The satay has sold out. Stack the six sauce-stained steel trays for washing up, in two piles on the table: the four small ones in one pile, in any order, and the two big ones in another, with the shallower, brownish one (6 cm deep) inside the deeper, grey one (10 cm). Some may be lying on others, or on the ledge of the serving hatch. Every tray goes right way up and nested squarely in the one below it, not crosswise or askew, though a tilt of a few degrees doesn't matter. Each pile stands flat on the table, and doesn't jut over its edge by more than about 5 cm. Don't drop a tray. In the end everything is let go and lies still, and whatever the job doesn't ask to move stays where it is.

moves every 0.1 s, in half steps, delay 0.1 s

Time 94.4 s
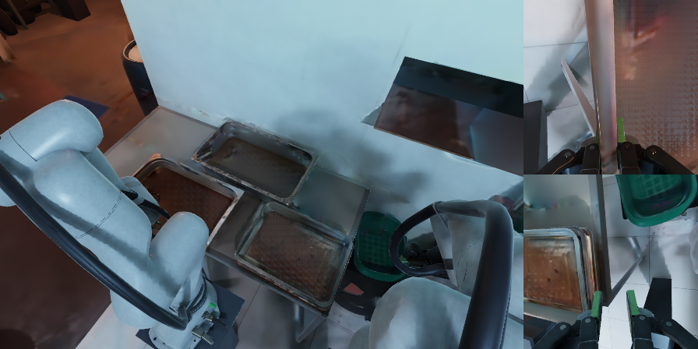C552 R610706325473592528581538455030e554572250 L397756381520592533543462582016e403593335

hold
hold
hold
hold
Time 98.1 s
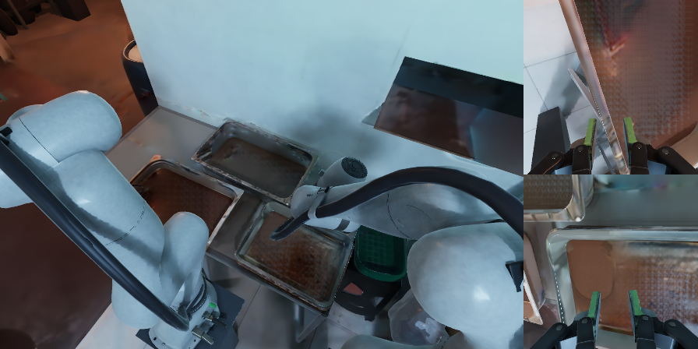C552 R535718370476596513585528455035e572579279 L387737380522593530562463569034e419580326

R429514541494502501500 L505488492493524504500
R422516545493502500500 L504488495494528506500
R436514536493500500500 L501490495493522504500
R432514534491500501500 L497490499496522505500
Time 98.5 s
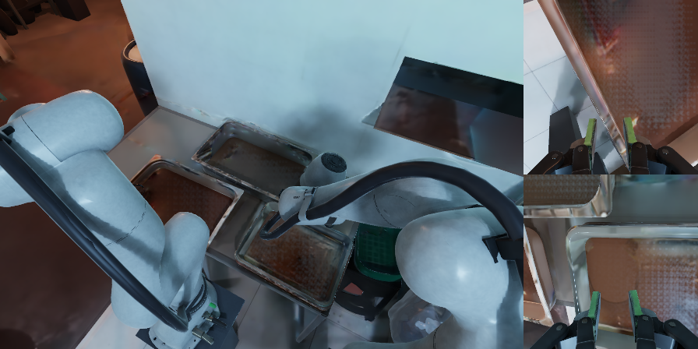C552 R523719375476596512585527455035e571582286 L388737381523594526571465561034e420579326

R431516532490500499500 L495492503496524505500
R423516535490500499500 L491492508496528505500
R438514528490502499500 L491494505496524505500
R435514527490502499500 L489496509496526505500
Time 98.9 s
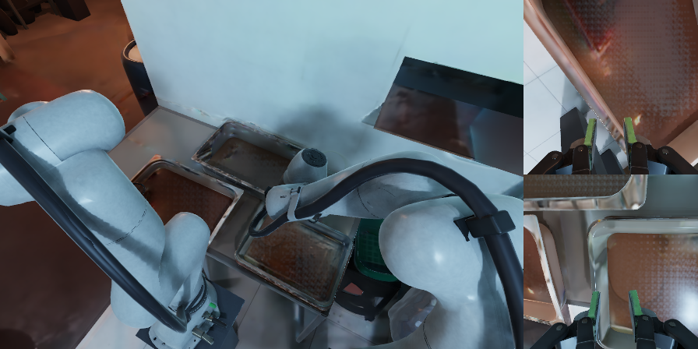C552 R512721378475596510586527456035e568586292 L387735384524594524579467552034e420579326

R432516527489500497500 L487498513496528505500
R424516529489500497500 L484500519497532507500
R437514526491500496500 L483502515496526505500
R435516523491502496505 L479504520496526505504
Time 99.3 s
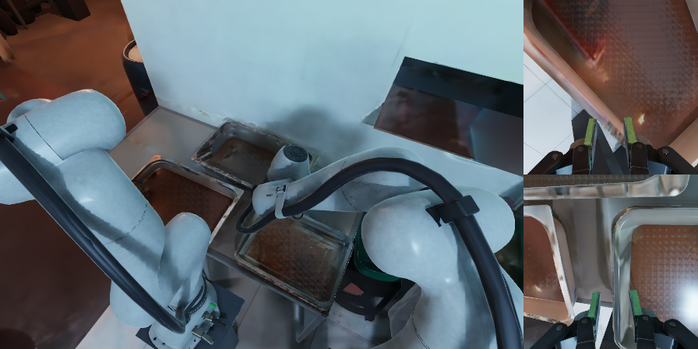C552 R499724381475597506586525456036e563591298 L385734388524595520586470540034e420580327

R432518522491502496505 L477506523498528504500
R422518521490500495500 L472506531498530504500
R437514519491500496500 L477508523498526504500
R434516519491500496500 L472508526498526504500
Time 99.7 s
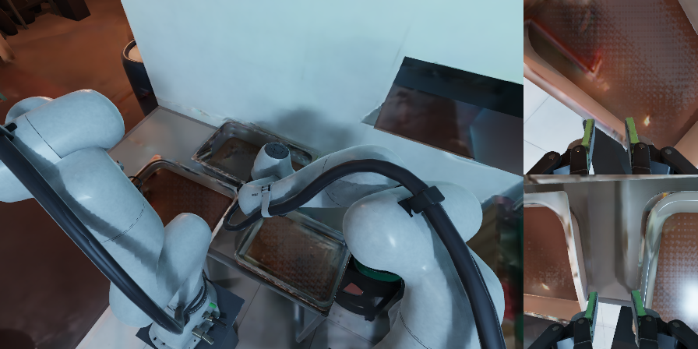C552 R488726382476597504587523456041e558595302 L382733393524595518591471530038e418581329

R433516517490502495500 L469508530498530504500
R426518517490502495500 L466506537497532507500
R438516514492502495500 L471508529498526504500e482518525
R440516513492500495500 L463508539499530505500
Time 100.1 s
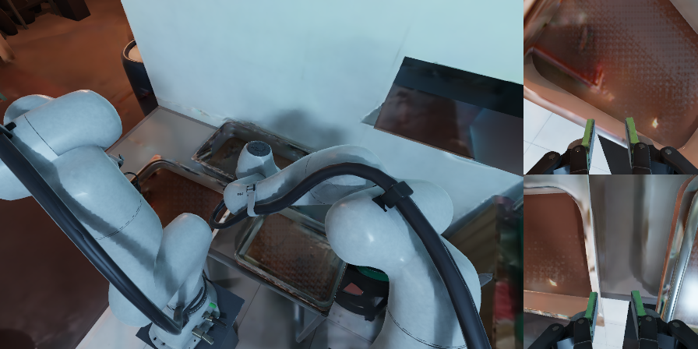C552 R475728382476597500587522456041e552600306 L378732400524596516595473515038e416584332

R444516512492500495500 L455506550499538505500
R460510515492502495500 L457506545497534507500
R478506513494502494500 L450508553499534505500
R497504514494502494500 L445510556499536505500
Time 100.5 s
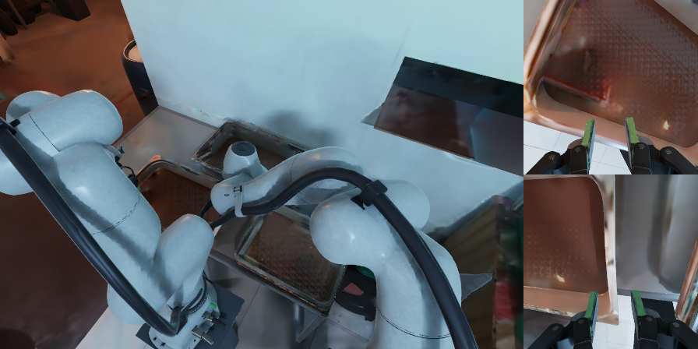C552 R468730382476597499588521456041e548603308 L374731408524596514597475501038e413586335

R510500513495502496500 L448512550499534505500
R513498511497504495500 L444512555499536505500
R512498509497504495500 L441512561499536505500
R511498507497502495500 L442512558499534505500
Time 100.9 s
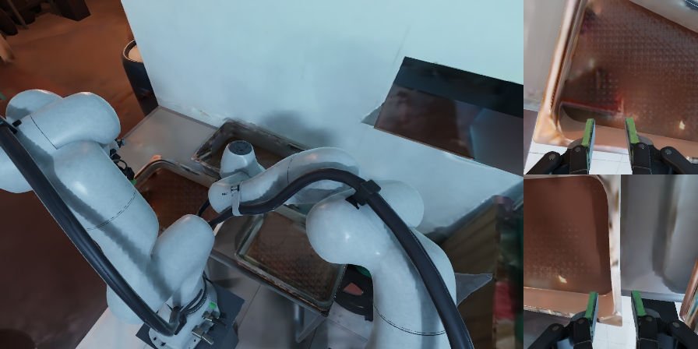C552 R468730383478597498588519456041e547605308 L367729419524596512596478481038e409591340

R509498507 L442512558499534505500
R505498504 L443514553499532505500
L446514546499528505500
L452514536499524505500
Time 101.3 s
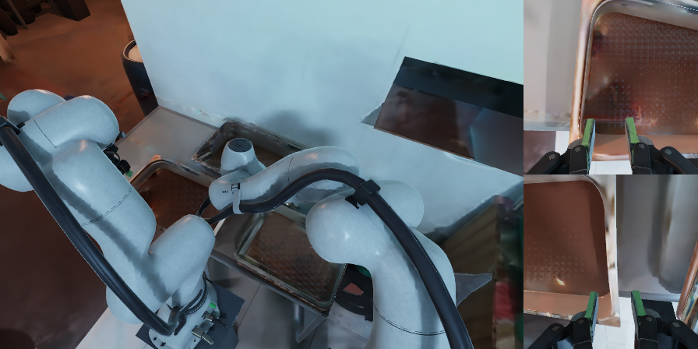C552 R469730384479598497588518455041e547605308 L362728427524596511593480468038e406596343

L459516525496518505500
L464516517496514505500
L468516512495512503500
L470514509495512503500
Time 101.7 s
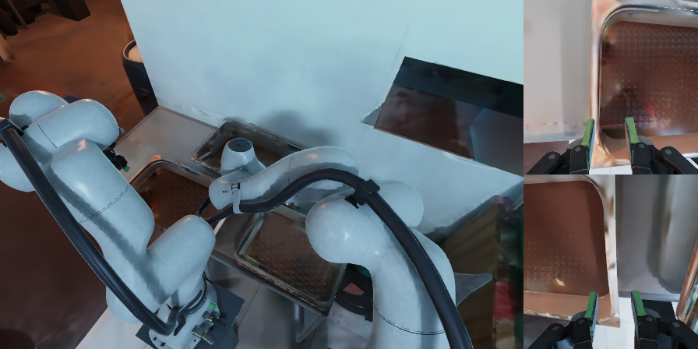C552 R469730384479598497588517455041e547605309 L358728433524596510590481461038e403600346

L473514505496510505500
L473514505496510505500
L476514503496510505500
L477514500495508503500
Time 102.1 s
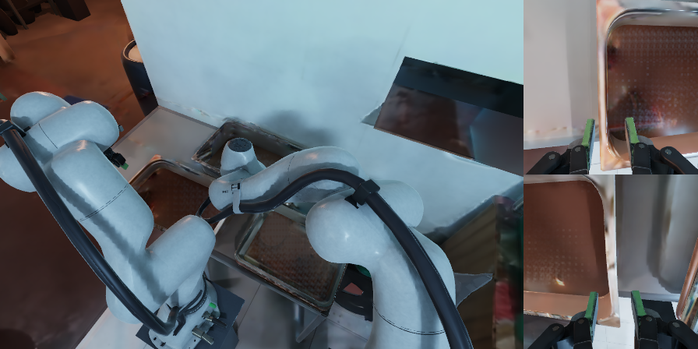C552 R469730384479598497588517455041e547605309 L356728435524596510588482457038e402602348

L479516496493506504500
L480516491493504504500
L484516489493502504500
L485516486493502504500
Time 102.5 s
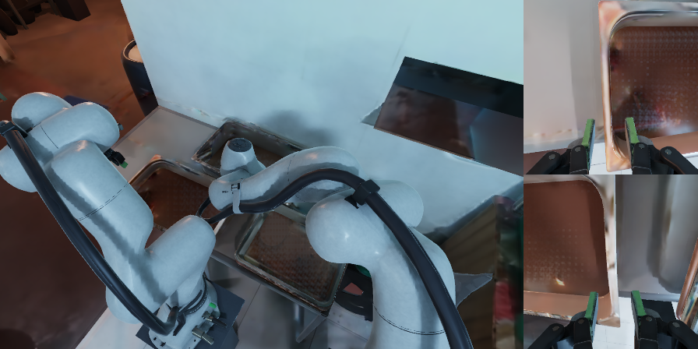C552 R469730384479598497588517455041e547605309 L356728437525596510587482455038e401604349

L485516483493502504500
L485516483493502504500
L489514486
L491508489
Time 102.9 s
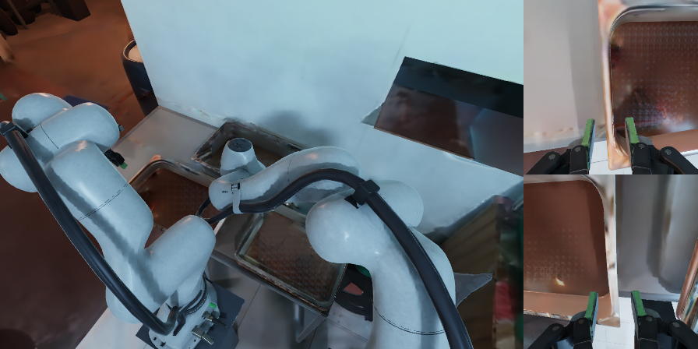C552 R469730384479598497588517455041e547605309 L354730436523597507587483453038e401605349

L494504494
L496498498
hold
hold
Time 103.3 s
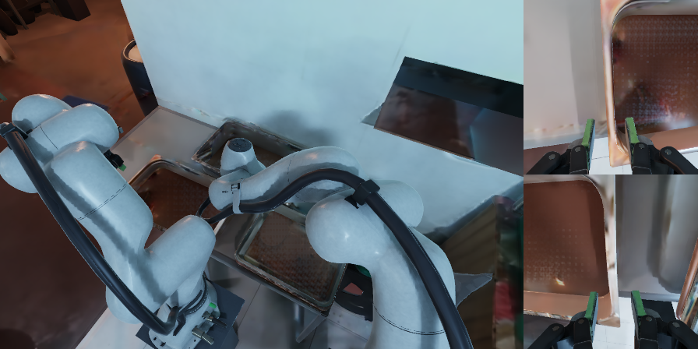C552 R469730384479598497588517455041e547605309 L353730435523597506587483454038e400605349

hold
L504500500
L504500500
hold
hold
